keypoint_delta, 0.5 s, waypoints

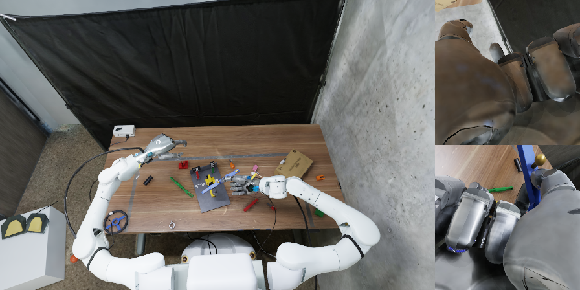R 5 1050 513, -100 7 -2, -6 -97 -24, 5, tips -35 -157 227, -36 -168 228, -13 -144 130, 6 -146 130, 25 -150 123. L -181 996 652, 60 73 32, 36 -61 70, 29, tips -36 143 235, -36 179 235, -12 143 138, 9 144 134, 28 149 125. Camera 1391, -1 83 56, 100 2 0

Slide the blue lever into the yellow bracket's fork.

R499712433502483545504491557t500500500i500500500 L500500500502497503498503497i500500500r500500500l500500500
